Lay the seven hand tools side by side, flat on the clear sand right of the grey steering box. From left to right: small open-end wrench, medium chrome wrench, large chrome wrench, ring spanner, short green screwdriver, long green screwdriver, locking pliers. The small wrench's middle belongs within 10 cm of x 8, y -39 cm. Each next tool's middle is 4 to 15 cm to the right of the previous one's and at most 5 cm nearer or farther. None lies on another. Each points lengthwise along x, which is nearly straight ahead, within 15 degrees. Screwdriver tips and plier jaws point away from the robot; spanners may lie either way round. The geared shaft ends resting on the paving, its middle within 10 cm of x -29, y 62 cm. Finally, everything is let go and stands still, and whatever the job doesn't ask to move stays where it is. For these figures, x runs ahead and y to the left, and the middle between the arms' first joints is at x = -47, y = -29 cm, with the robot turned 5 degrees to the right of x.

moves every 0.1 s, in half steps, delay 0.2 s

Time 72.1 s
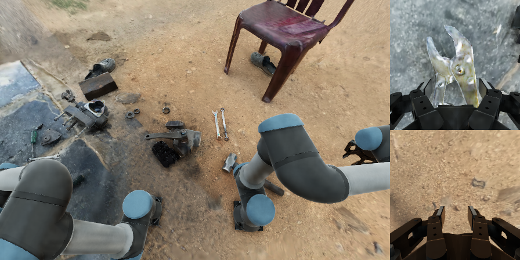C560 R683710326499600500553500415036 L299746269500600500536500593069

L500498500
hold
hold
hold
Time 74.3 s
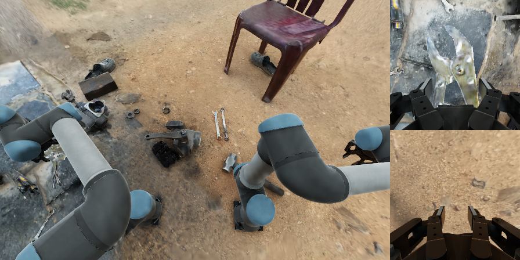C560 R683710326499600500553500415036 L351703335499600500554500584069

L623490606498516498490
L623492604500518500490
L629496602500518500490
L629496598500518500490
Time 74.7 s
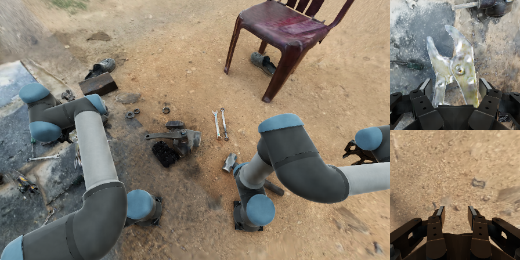C560 R683710326499600500553500415036 L373701355500600500563500578069

L633498594500518500490
L635498593500518500490
L639502589500518500490
L638502587500518500490
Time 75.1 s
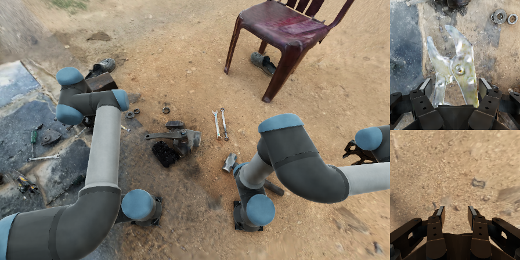C560 R683710326499600500553500415036 L396700372500600500571500570069

L640502583500520500490
L642502581498520500490
L646502577498520500490
L648504573498518500490
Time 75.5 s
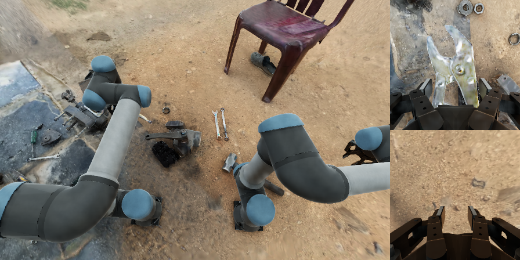C560 R683710326499600500553500415036 L425699389500600500580500560069

L650504569500518500490
L651504565500518500490
L653502560500520500490
L655502556500520500490
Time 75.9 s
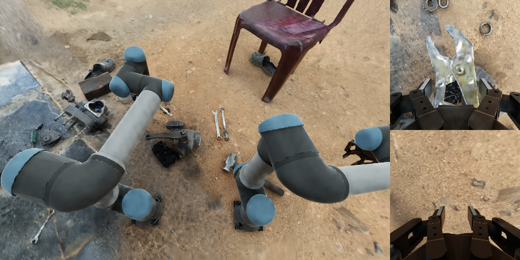C560 R683710326499600500553500415036 L448699400500600500586500551069

L657504552500518500490
L659506548500518500490
L658512544498518500490
L658514542498518500490
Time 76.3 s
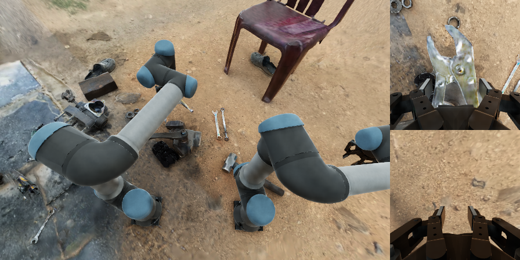C560 R683710326499600500553500415036 L476699410500600500591500541069

L660520536498518500490
L662524532500518500490
L661530526500516502490
L659534524500516502490
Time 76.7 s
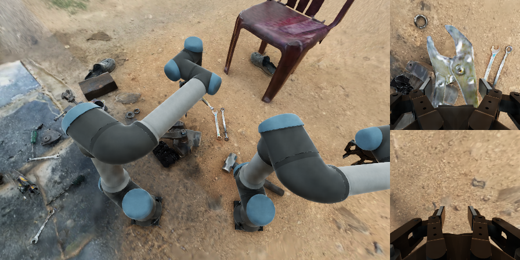C560 R683710326499600500553500415036 L508701418500600500596500528069

L659540520498516502490
L659544518498516500490
L659548514498514500490
L657552510500514500490
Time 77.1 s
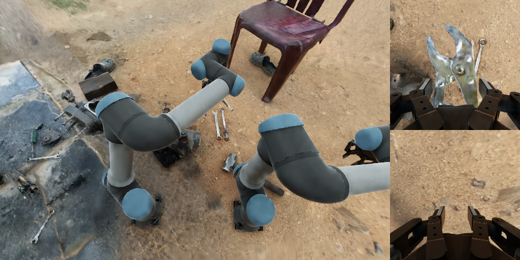C560 R683710326499600500553500415036 L533706421500600500598500520069

L654560504500514500490
L654566502500512502490
L652572500498512502490
L650578499498510502490
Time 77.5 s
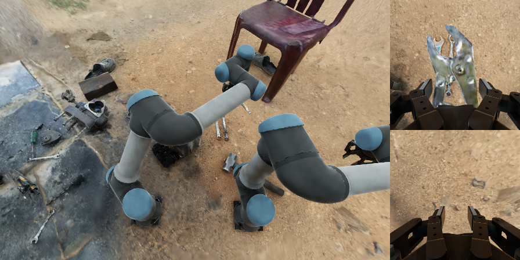C560 R683710326499600500553500415036 L561714423500600501599500511069

L642588495498510500490
L640594493500510500490
L630606492500508500490
L626614490
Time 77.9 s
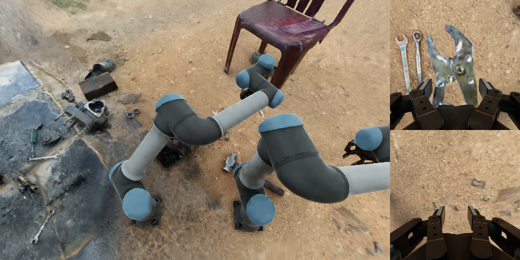C560 R683710326499600500553500415036 L588727423500600500600500505070

L604626491
L592630491
L560624493
L544614494
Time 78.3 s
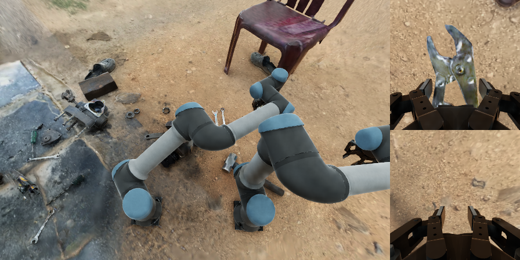C560 R683710326499600500553500415036 L609746421500600501600500502070

L518590495
L512574497
L502552498
L502542498
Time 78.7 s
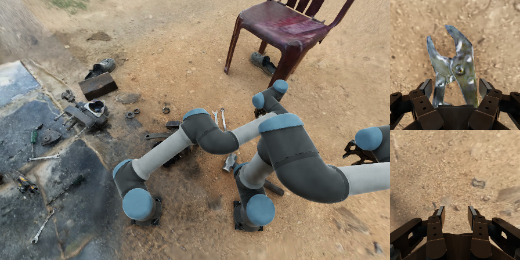C560 R683710326499600500553500415036 L616765421500600500600500502070

L500530496
L500528498
L498522498
L498518498
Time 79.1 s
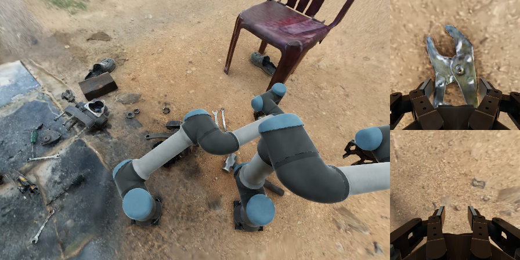C560 R683710326499600500553500415036 L617769421501600501600499502070

L498512498
L498510498
L498510498
L500508498
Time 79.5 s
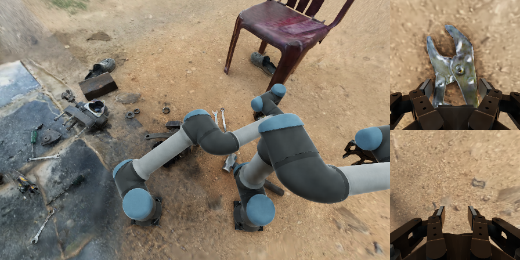C560 R683710326499600500553500415036 L617770420500600500600500502070

L500504500
hold
hold
hold
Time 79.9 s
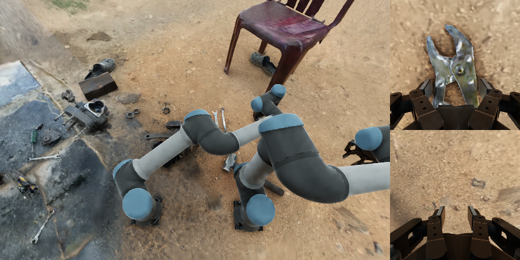C560 R683710326499600500553500415036 L617771420500600500600500502070

L500502500500500500515
L500500500500500500515
L500498500500500500515
L500496500500500500511
L498474500
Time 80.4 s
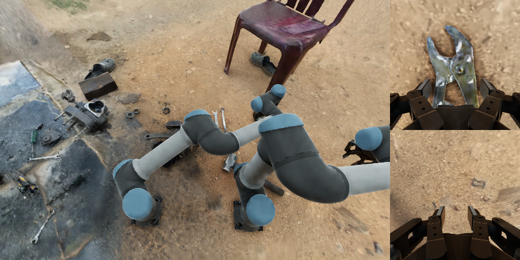C560 R683710326499600500553500415036 L617771420500600500600500502084

L496454500
L484414505
L474390509
L447366517
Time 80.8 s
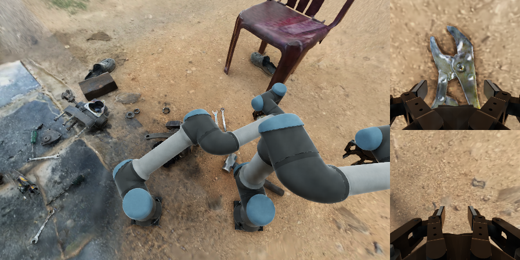C560 R683710326499600500553500415036 L616767420499600500600501502085

L427360522
L399364525
L389370528500502500500
L373386528
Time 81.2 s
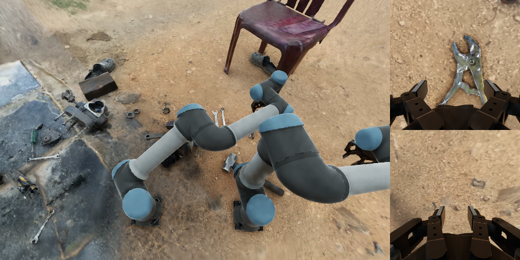C560 R683710326499600500553500415036 L606746423500600500600500502085

L369394529
L359406527500502498500
L357414525
L351422523500504498500
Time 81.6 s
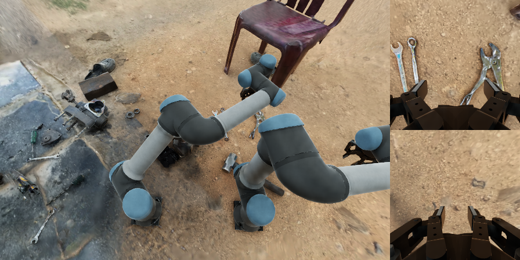C560 R683710326499600500553500415036 L584727427499600500600501501085

L349428520
L345436516502504500495
L342440514502502500495
L340448510502502500494
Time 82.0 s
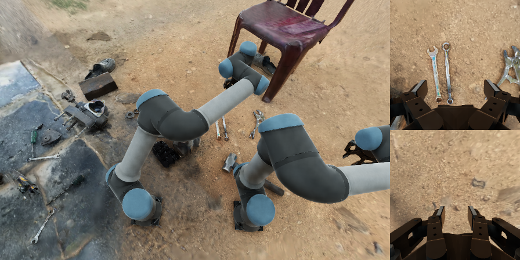C560 R683710326499600500553500415036 L558714431500600499600500498085

L338452508500502500500
L338460500
L336464496500504500500
L335470490
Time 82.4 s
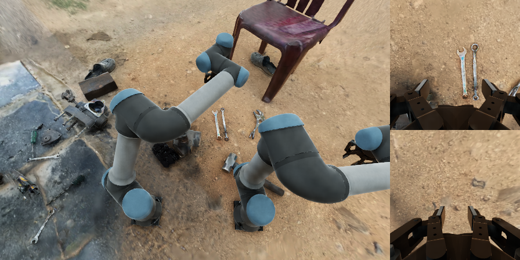C560 R683710326499600500553500415036 L530706433499600499600501497079

L335474486502504498500
L337482480502504498495
L337488474502504498495
L336492468500504500494
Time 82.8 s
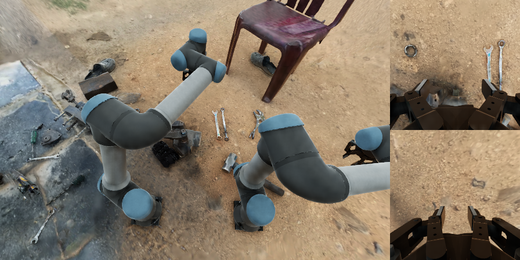C560 R683710326499600500553500415036 L497701430500600499600500494078

L338494464
L340494458500504500500
L341496452
L343494444502504500500
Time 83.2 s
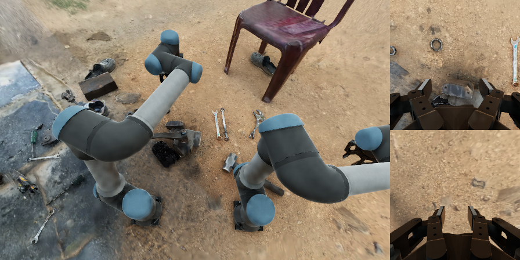C560 R683710326499600500553500415036 L472700425500600499600500492072

L345496440
L348496431502504500495
L350496427502504500495
L356498419500504500494
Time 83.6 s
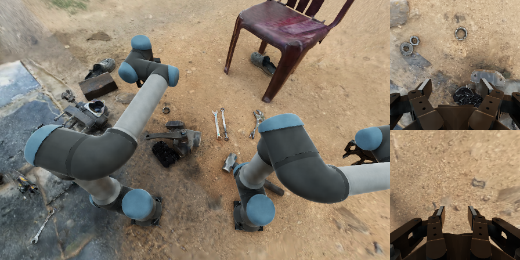C560 R683710326499600500553500415036 L445700416500600499599500490072

L358500415
L363504407500502500500
L365504403502504500500
L371508396502504500486
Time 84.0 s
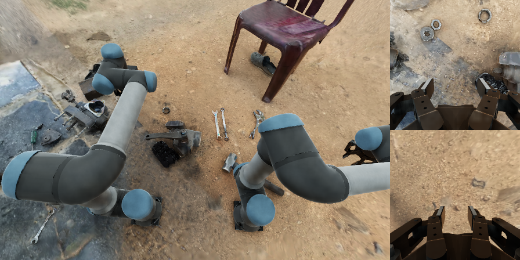C560 R683710326499600500553500415036 L416701399500600499599500488066

L375510394500504500486
L380514388500504500487
L384514386
L388516379
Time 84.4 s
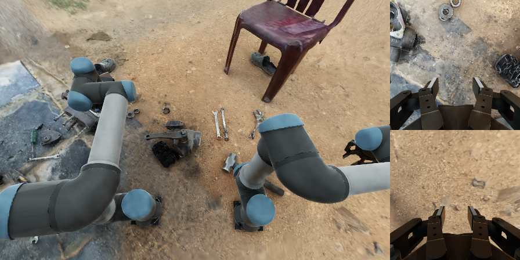C560 R683710326499600500553500415036 L396702383500600499599500485052

L392518377500502500500
L397522371500504500500
L401524371
L405526367502504500500
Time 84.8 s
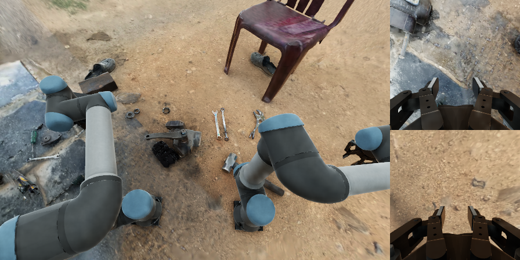C560 R683710326499600500553500415036 L376705362500600499599500483052

L409528366
L415534362
L417536362500502502500
L421540360
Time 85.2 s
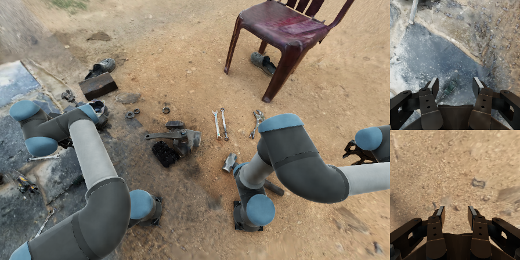C560 R683710326499600500553500415036 L359710339500600500598500481052

L425542360
L431548357500502500500
L433552359
L439560359
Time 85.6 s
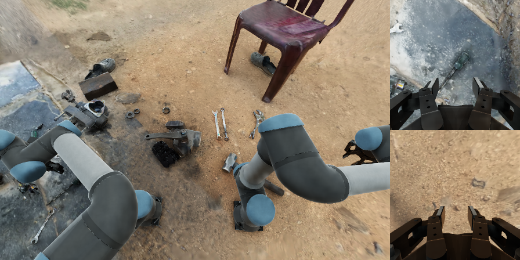C560 R683710326499600500553500415036 L344717314500600500598500480052

L441564361500502500500
L447576362
L449582366
L458590382
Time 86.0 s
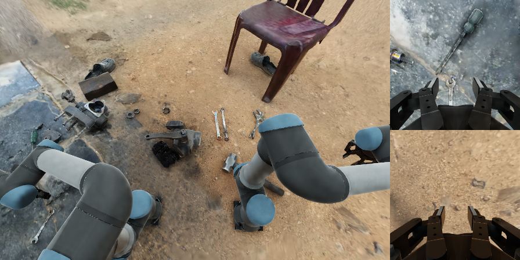C560 R683710326499600500553500415036 L333728289499600500598501478052

L465594396
L478592427
L485586447
L495566474
